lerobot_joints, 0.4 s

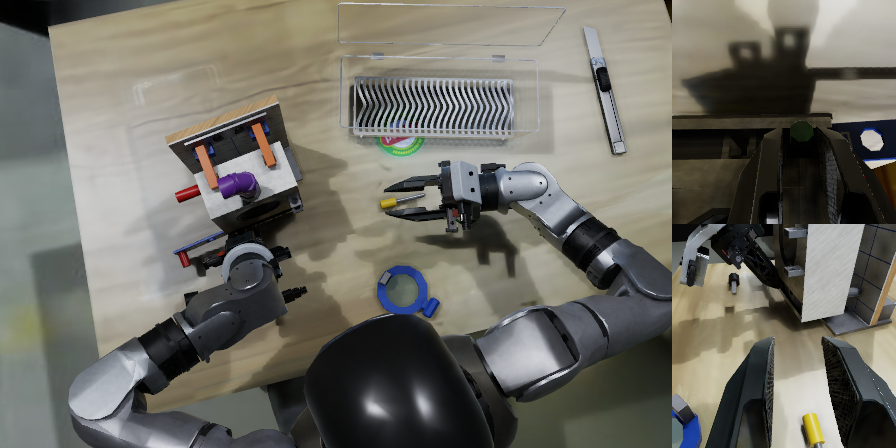R joints 6 -62 14 -6 51 -20 53, 218 -126 93, 40 91 -14, 92 -40 -1, 25. L joints -73 56 -83 -31 58 -4 -71, 276 72 42, 57 -6 -82, 10 99 0, 17. Camera 100 19 931, 15 -8 -99, -46 -89 0
{"right_j1.pos": 6.4, "right_j2.pos": -61.6, "right_j3.pos": 13.6, "right_j4.pos": -5.8, "right_j5.pos": 51.1, "right_j6.pos": -19.8, "right_j7.pos": 52.5, "right_grip.pos": 30, "left_j1.pos": -73.4, "left_j2.pos": 56.5, "left_j3.pos": -83.4, "left_j4.pos": -31.4, "left_j5.pos": 58.3, "left_j6.pos": -3.8, "left_j7.pos": -71.4, "left_grip.pos": 21}

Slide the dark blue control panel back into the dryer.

{"right_j1.pos": 6.4, "right_j2.pos": -61.6, "right_j3.pos": 13.6, "right_j4.pos": -5.8, "right_j5.pos": 51.1, "right_j6.pos": -19.8, "right_j7.pos": 52.5, "right_grip.pos": 29, "left_j1.pos": -73.6, "left_j2.pos": 53.4, "left_j3.pos": -83.2, "left_j4.pos": -30.9, "left_j5.pos": 58.0, "left_j6.pos": -2.8, "left_j7.pos": -73.4, "left_grip.pos": 19}
